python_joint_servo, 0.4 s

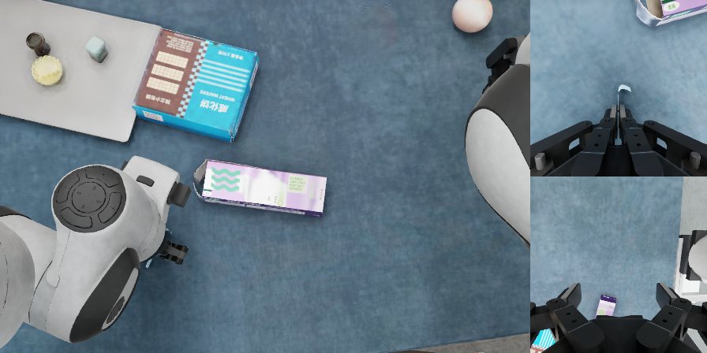R joints 0 -41 0 -155 -1 111 45, 317 -251 309, -3 -2 -100, -100 -2 3, 85. L joints 8 5 -17 -171 22 176 -46, 292 172 24, 0 0 -100, -48 -88 0, 2. Camera 149 20 897, 26 -3 -97, -12 -99 0
right.servo_j([0.008, -0.723, 0.007, -2.700, -0.020, 1.943, 0.782])
right.gripper.move(0.085)
left.servo_j([0.136, 0.095, -0.288, -2.984, 0.383, 3.071, -0.810])
left.gripper.move(0.002)

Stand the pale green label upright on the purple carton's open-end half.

left.servo_j([0.149, 0.089, -0.305, -2.987, 0.366, 3.069, -0.797])
left.gripper.move(0.000)
